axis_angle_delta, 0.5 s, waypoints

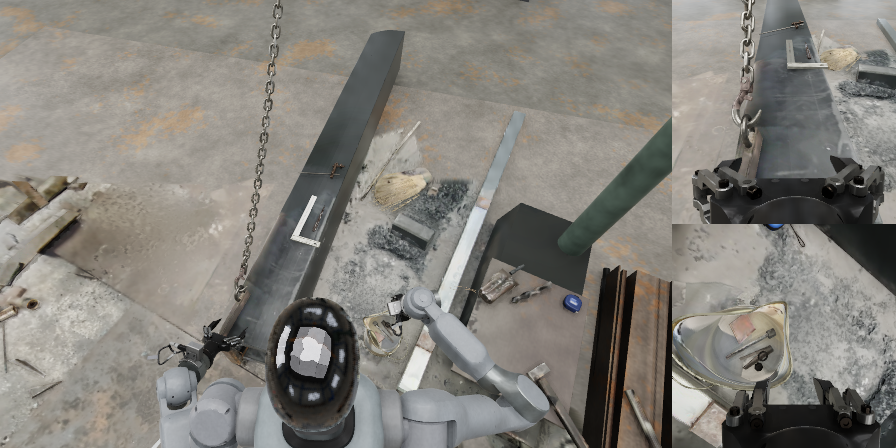R 427 -224 63, 30 13 -95, 90 29 32, 48. L 303 331 156, 79 -21 -57, -25 -97 1, 97. Camera -105 -39 1382, 56 3 -82, 6 -100 0

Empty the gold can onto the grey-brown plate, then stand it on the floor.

right position: -0.1 0.5 -0.9; rotation: -0.91 0.37 0.19 2.0
